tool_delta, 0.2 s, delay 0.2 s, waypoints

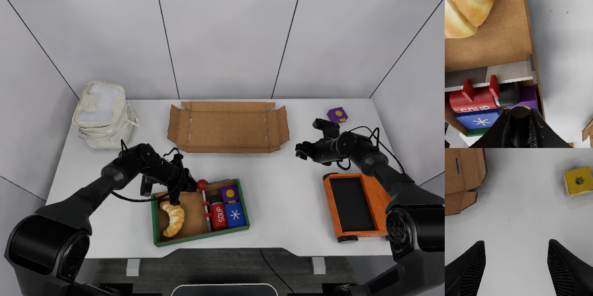R 273 759 396, -20 91 35, 95 27 -14, 52. L -89 745 285, 48 88 2, -1 -2 100, 15. Camera 856, 0 87 49, 100 0 0

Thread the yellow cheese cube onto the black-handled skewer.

R539564527478508470501 L500500501500499501485
